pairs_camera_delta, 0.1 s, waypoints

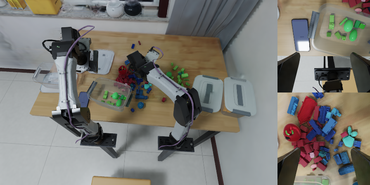R 26 -139 919, 19 -36 91, 84 54 3, 87. L -263 -117 784, 4 0 100, 100 6 -4, 86. Camera 930, 0 -50 -87

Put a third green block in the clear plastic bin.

R: position x=-1 y=-2 z=-2 rotation rx=+0.5 ry=-0.5 rz=-0.1 grip=+1 | L: position x=+0 y=+0 z=+1 rotation rx=-0.2 ry=-0.1 rz=+0.1 grip=+1
